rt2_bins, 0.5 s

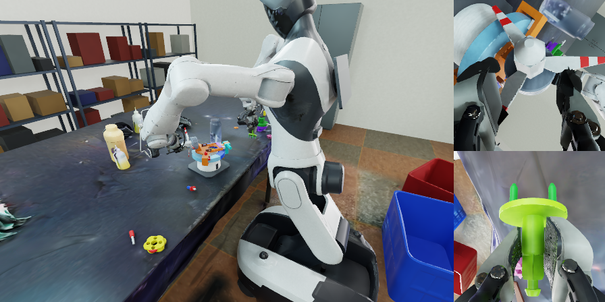R 307 -290 78, -25 11 -96, 95 -18 -27, 18. L 442 250 185, 25 -78 -58, 55 -38 75, 45. Camera -279 985 684, 46 -75 -47, -85 -53 0

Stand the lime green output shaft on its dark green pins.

0 113 168 128 75 133 85 255 128 128 128 128 128 128 157
